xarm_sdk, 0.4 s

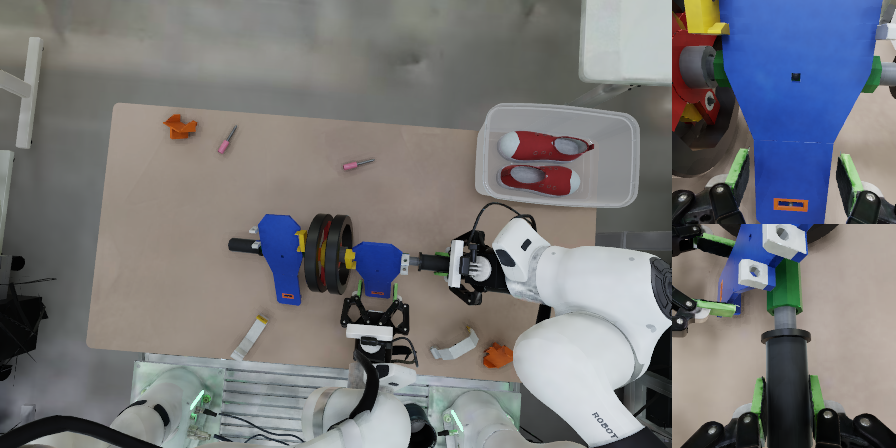R 418 -209 131, -2 46 -89, 100 0 -2, 33. L 357 -90 67, 88 -9 -47, -1 -98 18, 68. Camera 448 11 819, 5 0 -100, 8 -100 0
right.set_servo_cartesian([418.0, -208.6, 130.8, -179.0, -27.4, 89.8])
right.set_gripper_position(336)
left.set_servo_cartesian([357.1, -89.9, 67.4, 159.6, -59.7, 17.3])
left.set_gripper_position(685)

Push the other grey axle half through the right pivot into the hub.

right.set_servo_cartesian([418.0, -208.6, 130.8, -178.9, -27.5, 89.7])
right.set_gripper_position(3)
left.set_servo_cartesian([351.0, -87.5, 69.7, 159.9, -59.5, 17.0])
left.set_gripper_position(684)
